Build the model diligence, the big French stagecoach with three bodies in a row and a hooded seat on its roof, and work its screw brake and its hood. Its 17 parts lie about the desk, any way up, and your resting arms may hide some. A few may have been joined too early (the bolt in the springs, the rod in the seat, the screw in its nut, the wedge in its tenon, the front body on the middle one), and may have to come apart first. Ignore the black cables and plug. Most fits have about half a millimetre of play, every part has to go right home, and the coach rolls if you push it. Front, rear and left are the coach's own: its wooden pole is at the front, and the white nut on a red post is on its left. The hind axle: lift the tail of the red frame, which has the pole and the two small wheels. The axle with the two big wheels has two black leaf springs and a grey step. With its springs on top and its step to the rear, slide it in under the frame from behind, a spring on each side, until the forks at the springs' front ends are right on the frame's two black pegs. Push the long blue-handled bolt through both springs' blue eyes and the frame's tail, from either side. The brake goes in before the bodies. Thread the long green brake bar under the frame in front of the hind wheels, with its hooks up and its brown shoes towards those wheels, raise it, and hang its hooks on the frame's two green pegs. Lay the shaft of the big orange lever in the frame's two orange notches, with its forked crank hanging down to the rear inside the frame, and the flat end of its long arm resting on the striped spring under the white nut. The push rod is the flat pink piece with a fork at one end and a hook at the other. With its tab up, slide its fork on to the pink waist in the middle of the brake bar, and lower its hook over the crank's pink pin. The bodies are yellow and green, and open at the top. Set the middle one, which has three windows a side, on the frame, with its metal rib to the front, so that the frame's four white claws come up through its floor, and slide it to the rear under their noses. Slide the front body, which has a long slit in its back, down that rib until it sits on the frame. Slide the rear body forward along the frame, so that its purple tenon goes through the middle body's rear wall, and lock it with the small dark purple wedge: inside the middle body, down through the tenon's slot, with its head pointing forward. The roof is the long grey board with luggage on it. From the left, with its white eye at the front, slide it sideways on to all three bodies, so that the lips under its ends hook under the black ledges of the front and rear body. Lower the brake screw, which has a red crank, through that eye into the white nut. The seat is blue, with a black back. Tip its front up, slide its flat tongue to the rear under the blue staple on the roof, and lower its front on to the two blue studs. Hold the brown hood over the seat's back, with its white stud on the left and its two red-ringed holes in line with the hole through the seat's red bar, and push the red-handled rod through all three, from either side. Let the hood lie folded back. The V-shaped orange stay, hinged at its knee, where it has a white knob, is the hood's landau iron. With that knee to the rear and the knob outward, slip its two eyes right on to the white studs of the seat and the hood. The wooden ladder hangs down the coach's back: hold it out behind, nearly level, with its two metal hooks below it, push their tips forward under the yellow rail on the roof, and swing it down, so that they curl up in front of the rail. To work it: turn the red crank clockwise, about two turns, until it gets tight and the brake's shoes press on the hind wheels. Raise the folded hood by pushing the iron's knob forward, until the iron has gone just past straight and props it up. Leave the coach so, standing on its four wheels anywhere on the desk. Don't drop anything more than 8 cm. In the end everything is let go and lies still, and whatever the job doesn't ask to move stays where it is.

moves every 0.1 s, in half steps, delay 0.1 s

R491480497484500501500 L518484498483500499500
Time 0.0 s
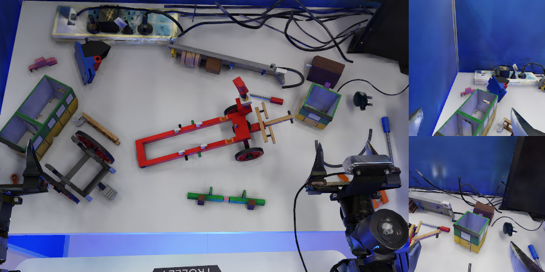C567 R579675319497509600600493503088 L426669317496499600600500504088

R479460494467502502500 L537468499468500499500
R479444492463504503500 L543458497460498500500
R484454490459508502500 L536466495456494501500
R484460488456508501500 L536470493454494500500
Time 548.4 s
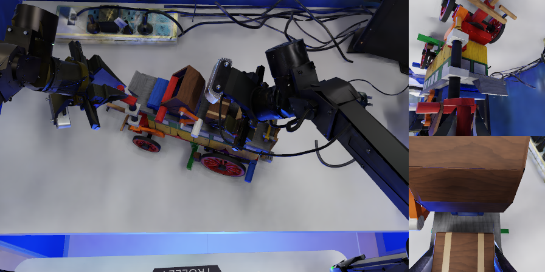C567 R518673333432571520528499596050 L478667340567571520473499596030

L485496480
L476488478
R503500503 L469478476494500500500
R503500503 L469468476494500500500
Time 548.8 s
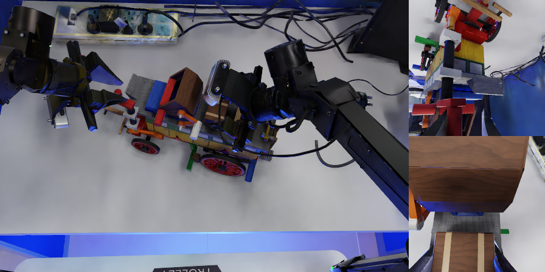C567 R518673333432571520528499596050 L475666339567572520473498596032

R503500503 L471462475
R503500503 L473462475494502495500
R503500503 L475464472494502495500
L487474473494502494500
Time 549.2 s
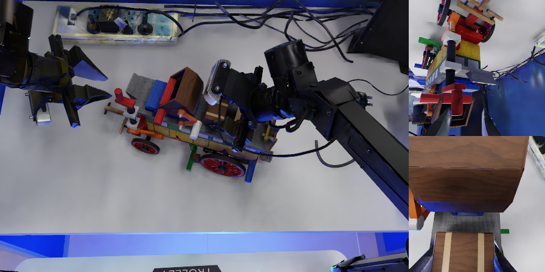C567 R518673333432571520529500596050 L469661339566572521472497596032

L497484476492502494500
L502488479492502494500
L502490480494502494500
L502492480494502494500
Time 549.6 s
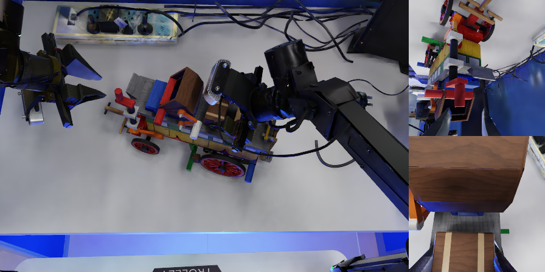C567 R518673333432571520529500596050 L468660338566572521472497596032

L503492482494502495500
L502494485495502497500
L501494491
L501494496
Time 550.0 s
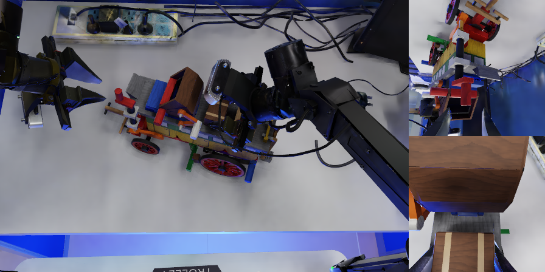C567 R518673333432571520529501596050 L468659336567572518473501596032

L501496497
hold
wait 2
R502500506502496499490
R502502508504494499490
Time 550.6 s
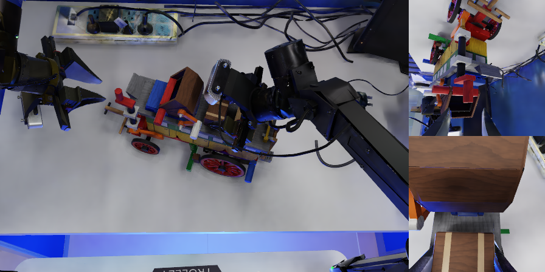C567 R518673333432571519529501596050 L468658336568571518473500596032

R502502508504494499490
R500502508506496498490
R500502506
R499502504506502498490
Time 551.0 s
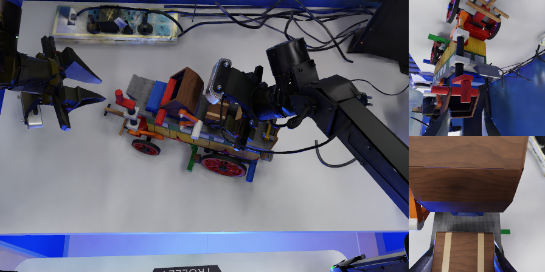C567 R518673333431570518527502596050 L468658336568571518473500596032

R499502504
R499502504
R499502504
R499502504
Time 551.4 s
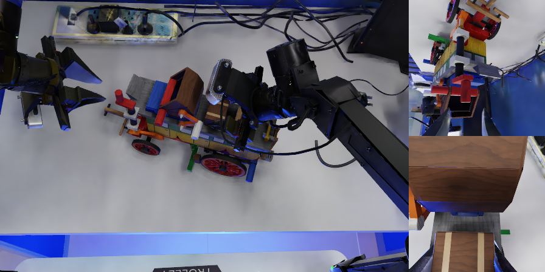C567 R518673333431570519528502596050 L468658336568571518473500596032

R500502506
R500502506
R500502506
R502502506
R502502506
R504500505
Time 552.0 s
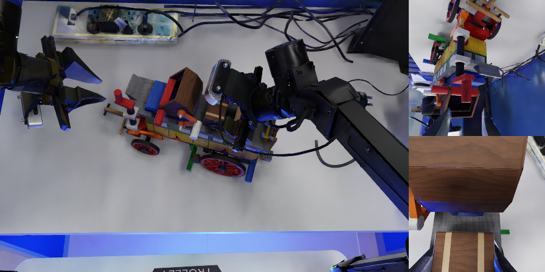C567 R518673333431570519528501596050 L468658336568571518473500596032

R504500505
R503502503
R503502503
R503500503501500497514
R503500503501500497512
R503500503501500497509
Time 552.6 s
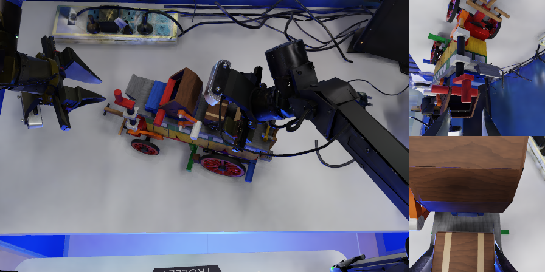C567 R518673333432570520527499596060 L468658336568571518473500596032

hold
hold
hold
R513486496496502501500
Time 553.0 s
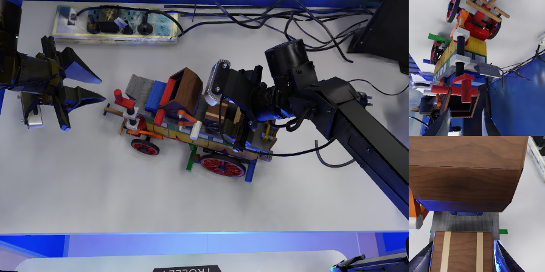C567 R518673333432571520527499596061 L468658336568571518473500596032

R527470487
R536458482
R536452480
R520472485
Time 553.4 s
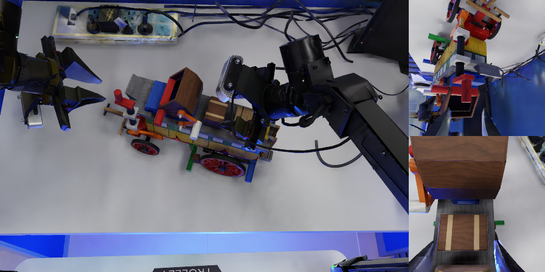C567 R525667332433571521529500596061 L468658336568571518473500596032

R507490489
R498498492
R496496495
R496496495
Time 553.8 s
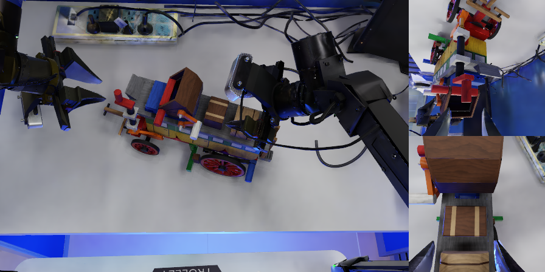C567 R526666331433571520529500596061 L468658336568571518473500596032

R497496497
R499498496
hold
hold
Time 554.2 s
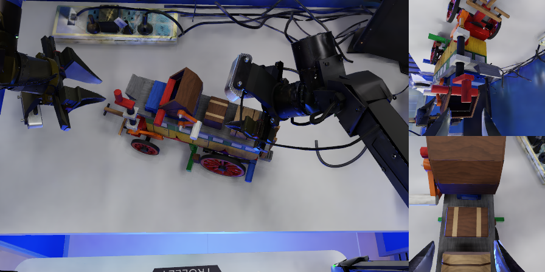C567 R526665330432571519528500596061 L468658336568571518473500596032

hold
R498502494515496502460
R495502491530492501460
R492498494540490500463
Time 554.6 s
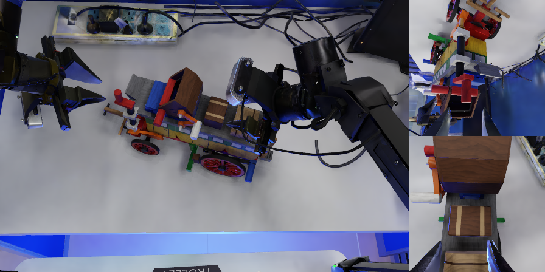C567 R525666328430568522525494597028 L468658336568571518473500596032

R493498498545492496481
R495500497545492496493
R496500499545492496500
R494498502544494499500
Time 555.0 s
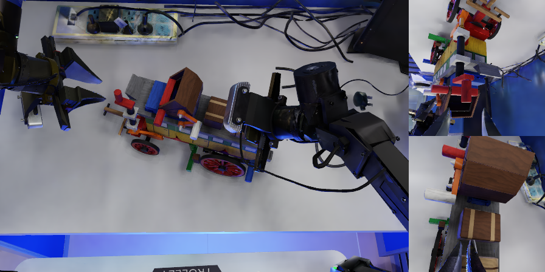C567 R524666326429561534518469593008 L468658336568571518473500596032

R494498500546494498500
R494496500546494498500
R496496499546494498500
R496494499546494498500
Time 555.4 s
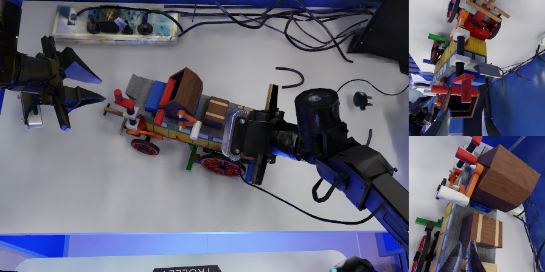C567 R523667323427551545512445583008 L468658336568571518473500596032

R494494500544494499500
R494492500544494499500
R496492499546494498500
R495492497546494500500
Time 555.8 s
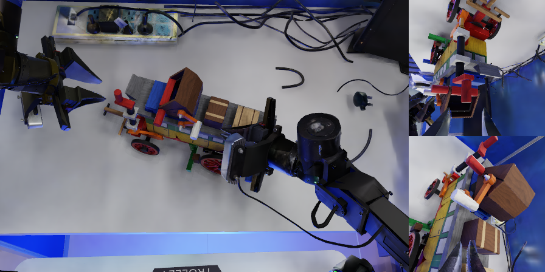C567 R522668321424541551507428569008 L468658336568571518473500596032

R495490497546494500500
R495490497546494500500
R495488497546494500500
R494490495546494500500
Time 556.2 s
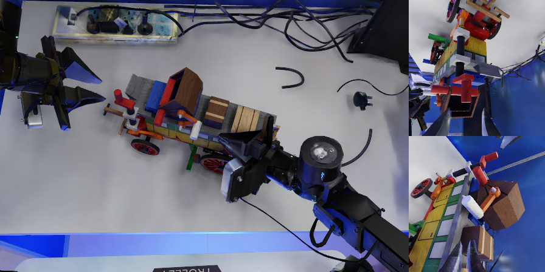C567 R520668318420526555502411545008 L468658336568571518473500596032

R494488495546494500500
R494488495544494501500
R494488494544494501500
R493488490544494501500
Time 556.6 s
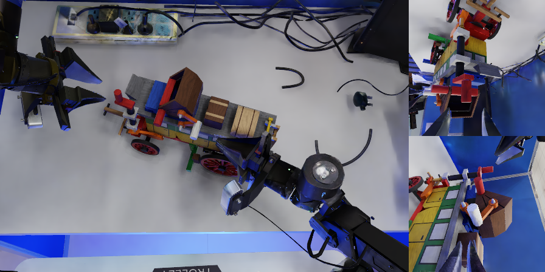C567 R519669316417512555499402520008 L468658336568571518473500596032

R494488489545492503500
R498486494532496502500
R500484500518500503500
R502488506507504502500
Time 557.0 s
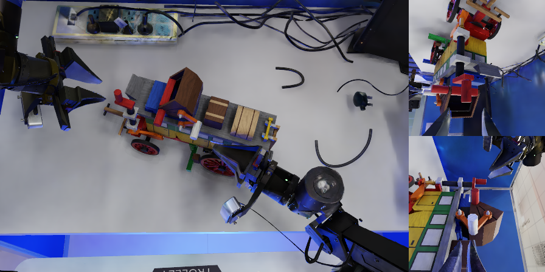C567 R518668314415502552499400501008 L468658336568571518473500596032

R502496506
R504498505
R502496506
R502498506
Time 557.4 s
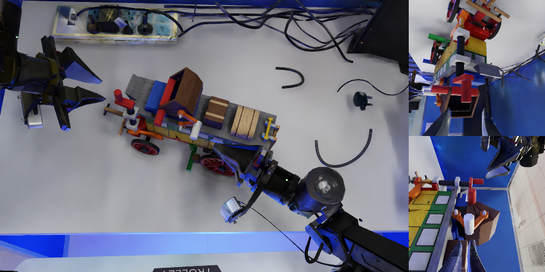C567 R518667314415502552498400500008 L468658336568571518473500596032

R501498504
hold
hold
hold
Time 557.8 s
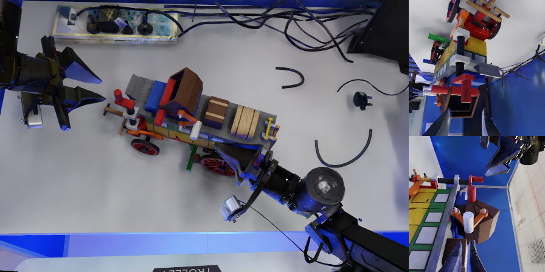C567 R518667315415501553499400500008 L468658336568571518473500596032

R483498512
R465496522
R464494526
R467494523
R475490514499500498500
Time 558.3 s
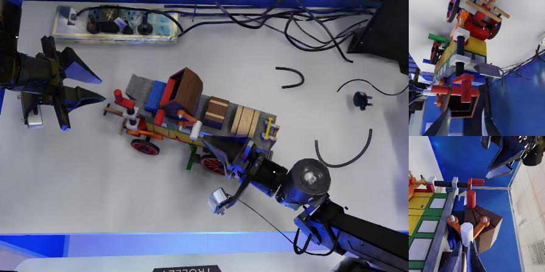C567 R512667319415502553498400501008 L468658336568571518473500596032

R483484507498500494500
R485488507496500489500
R485490507496502487500
R483494505495502485500
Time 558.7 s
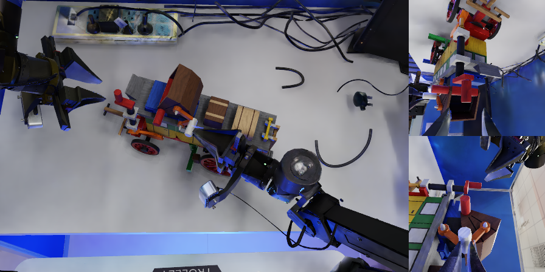C567 R508664320415506553494400502008 L468658336568571518473500596032

R483496505495500485500
R483500507497500484500
R483500505497500484500
R481502506495500485500
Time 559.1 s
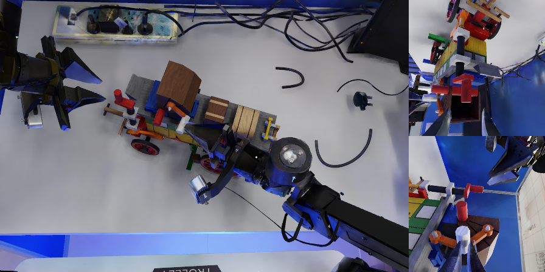C567 R505662321416514553485401504008 L468658336568571518473500596032

R479506507495500483500
R479510507494500481500
R481512506493500479500
R482516503493500479500
